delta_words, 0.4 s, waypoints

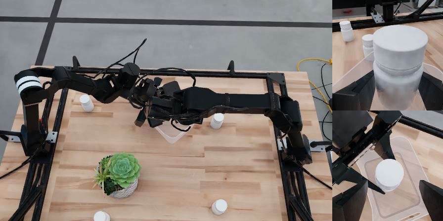R 23 809 429, -20 79 57, 93 -3 37, 55. L 11 887 451, 89 32 -31, -33 -1 -95, 42. Camera 1011, 1 89 45, 100 -1 0

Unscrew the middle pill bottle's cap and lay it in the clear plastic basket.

R left 12 down 33 away 22 tipaway 0 close 1 L right 0 close 42
